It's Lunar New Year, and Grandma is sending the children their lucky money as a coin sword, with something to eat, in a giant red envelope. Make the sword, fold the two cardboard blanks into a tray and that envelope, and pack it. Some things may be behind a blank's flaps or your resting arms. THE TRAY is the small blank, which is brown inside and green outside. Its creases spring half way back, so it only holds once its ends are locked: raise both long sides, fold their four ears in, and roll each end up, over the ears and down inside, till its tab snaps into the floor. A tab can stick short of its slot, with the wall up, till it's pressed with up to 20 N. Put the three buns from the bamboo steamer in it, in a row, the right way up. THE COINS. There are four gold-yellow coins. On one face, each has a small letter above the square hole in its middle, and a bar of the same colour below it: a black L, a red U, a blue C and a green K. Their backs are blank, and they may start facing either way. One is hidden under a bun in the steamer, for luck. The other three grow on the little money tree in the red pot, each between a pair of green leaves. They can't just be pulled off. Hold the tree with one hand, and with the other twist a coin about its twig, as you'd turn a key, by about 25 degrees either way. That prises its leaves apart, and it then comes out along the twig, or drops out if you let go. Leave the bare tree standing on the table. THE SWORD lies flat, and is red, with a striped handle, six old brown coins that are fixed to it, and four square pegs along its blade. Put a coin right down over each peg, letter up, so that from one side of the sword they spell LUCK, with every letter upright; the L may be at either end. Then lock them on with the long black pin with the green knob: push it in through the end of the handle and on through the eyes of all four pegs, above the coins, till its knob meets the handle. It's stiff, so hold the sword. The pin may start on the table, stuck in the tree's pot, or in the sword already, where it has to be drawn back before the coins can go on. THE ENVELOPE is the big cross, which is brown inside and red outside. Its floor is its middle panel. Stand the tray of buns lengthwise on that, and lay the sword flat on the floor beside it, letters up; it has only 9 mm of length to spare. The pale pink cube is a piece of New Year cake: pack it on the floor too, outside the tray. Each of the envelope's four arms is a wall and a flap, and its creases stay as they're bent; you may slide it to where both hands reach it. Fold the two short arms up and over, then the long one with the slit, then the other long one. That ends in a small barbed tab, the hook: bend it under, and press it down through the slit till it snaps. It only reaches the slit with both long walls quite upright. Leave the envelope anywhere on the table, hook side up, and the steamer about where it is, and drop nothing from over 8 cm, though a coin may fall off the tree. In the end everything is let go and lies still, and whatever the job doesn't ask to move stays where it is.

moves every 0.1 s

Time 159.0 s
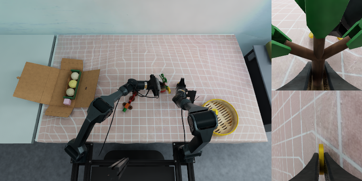C570 R575747354527566570496574432006 L545742349590541515516501401013

R504506498
R504506498
R503506498
R503506498
R503506498
R504506498
R504506498
R503505498
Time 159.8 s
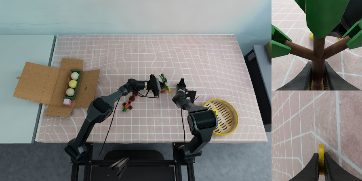C570 R575747354527566570496573432006 L545742349590541515516501401013

R503504498
R503504498
R503504498
R502504498
R502504498
R502503499
R502503499
R502503499
R502503499
R502502499
R502502499
R502502499
R502502499
R502502499
R502502499499501499517
R501502499499501499517
